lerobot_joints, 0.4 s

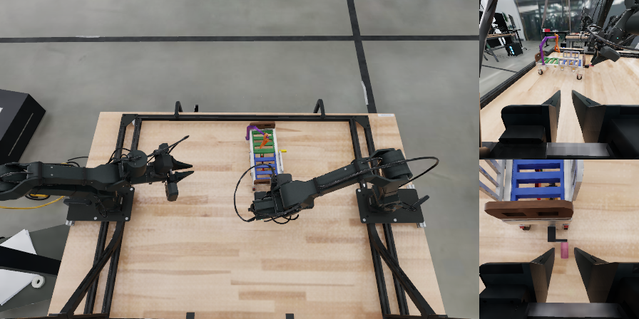R joints 12 110 73 -55 24 98, 10 -119 60, 42 2 -91, 6 -100 0, 30. L joints 17 47 5 21 0 0, 85 185 128, 28 -90 -35, -96 -29 -1, 17. Camera -318 14 1017, 44 1 -90, 1 -100 0
{"right_j1.pos": 11.5, "right_j2.pos": 110.2, "right_j3.pos": 73.4, "right_j4.pos": -55.2, "right_j5.pos": 24.2, "right_j6.pos": 97.5, "right_grip.pos": 38, "left_j1.pos": 16.9, "left_j2.pos": 46.8, "left_j3.pos": 5.5, "left_j4.pos": 21.3, "left_j5.pos": -0.2, "left_j6.pos": 0.2, "left_grip.pos": 21}

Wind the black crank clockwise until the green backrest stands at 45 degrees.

{"right_j1.pos": 11.2, "right_j2.pos": 111.2, "right_j3.pos": 71.3, "right_j4.pos": -51.7, "right_j5.pos": 24.2, "right_j6.pos": 96.8, "right_grip.pos": 0, "left_j1.pos": 16.9, "left_j2.pos": 46.8, "left_j3.pos": 5.5, "left_j4.pos": 21.3, "left_j5.pos": -0.2, "left_j6.pos": 0.2, "left_grip.pos": 20}
